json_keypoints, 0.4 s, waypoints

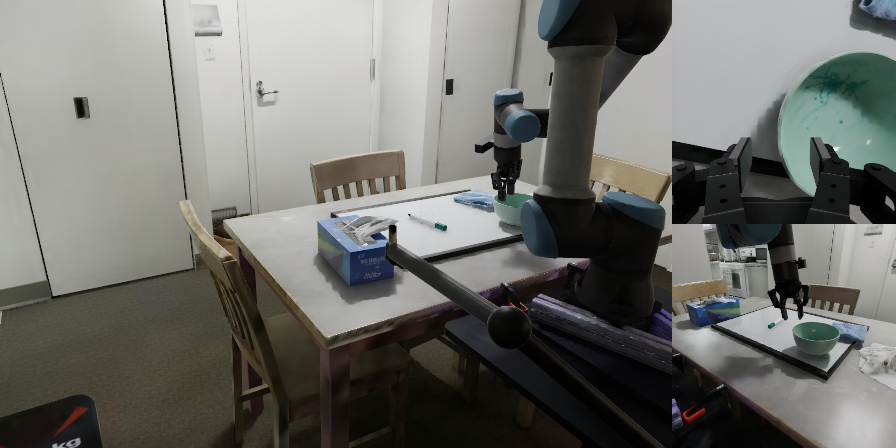R 464 -148 133, 4 -18 -98, 26 -95 19, 42. Camera -557 976 596, 82 -44 -37, -47 -88 0
{"arm": {"points": [458.9, -126.3, 250.7, 456.3, -119.1, 127.0, 472.2, -177.6, 138.7]}}

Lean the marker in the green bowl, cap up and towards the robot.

{"arm": {"points": [551.0, -45.6, 244.0, 549.0, -23.4, 122.1, 561.8, -83.8, 126.6]}}
